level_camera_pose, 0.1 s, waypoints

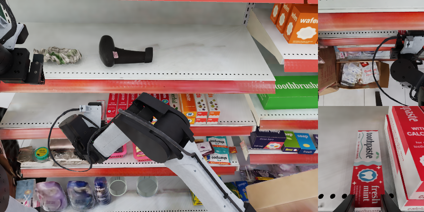R -195 684 631, -4 38 92, 100 -1 4, 23. L -309 387 487, -3 87 50, 100 2 2, 97. Camera 702, 1 69 72, 100 -2 0
R451671408496538592600499504023 L423597372497587550600502502097

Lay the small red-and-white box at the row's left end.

R452671408496538592600499505038 L422597372497587550600502503098
